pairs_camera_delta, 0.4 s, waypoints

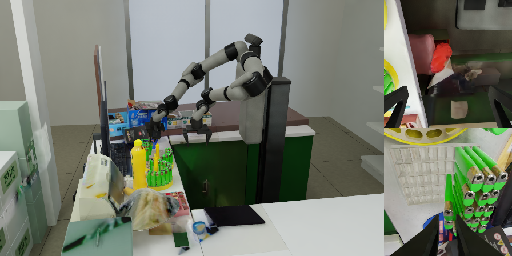R -215 64 1960, -19 84 51, -97 -7 -24, 18. L 27 79 1757, 3 94 34, 99 -7 10, 89. Camera 830, 0 -94 -34

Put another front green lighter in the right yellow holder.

R: position x=-1 y=+16 z=+2 rotation rx=-0.4 ry=-0.9 rz=-0.2 grip=+1
